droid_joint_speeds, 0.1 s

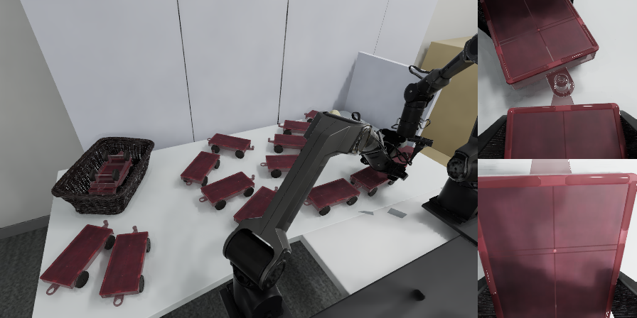R joints -22 103 -50 2 49 40, 236 -398 34, -14 8 -99, -89 -44 9, 74. L joints -69 143 -105 -36 16 49, 193 -285 37, 8 -70 -71, -99 -11 -1, 75. Camera -229 435 569, 74 -33 -58, -41 -91 0

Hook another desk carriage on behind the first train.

[-0.01, 0.02, -0.05, -0.02, 0.03, -0.07, 0.06, 0.00, 0.00, 0.00, 0.00, 0.00, 0.00, 0.06]
